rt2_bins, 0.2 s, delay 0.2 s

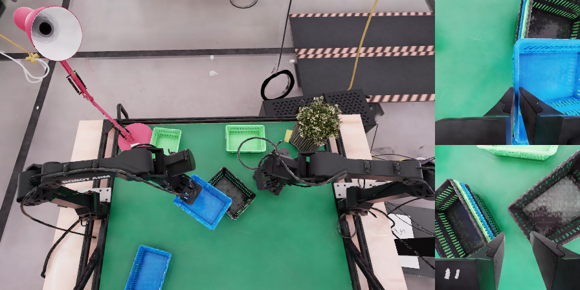R 77 -158 141, 19 33 -92, 23 -93 -29, 28. L 44 128 166, -3 -30 -95, -56 -78 27, 5. Camera -145 17 967, 38 0 -92, -2 -100 -1

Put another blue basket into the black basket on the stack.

0 127 117 124 125 132 101 163 134 115 128 128 128 124 255
